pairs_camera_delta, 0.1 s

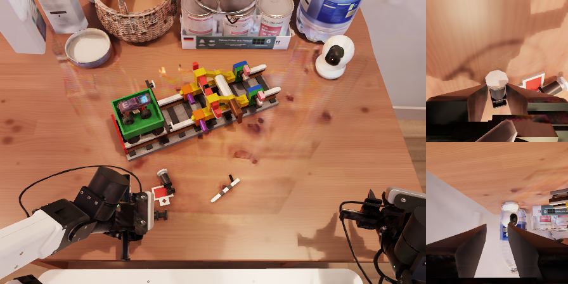R 317 105 667, 13 -46 88, -98 -18 5, 24. L -145 165 770, 43 18 88, -3 -98 21, 22. Camera 784, 3 -44 -90

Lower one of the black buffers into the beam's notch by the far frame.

R: position x=+0 y=+0 z=+0 rotation rx=-0.1 ry=+0.0 rz=+0.0 grip=+1 | L: position x=+0 y=-3 z=+1 rotation rx=+0.6 ry=-0.5 rz=-0.3 grip=-17
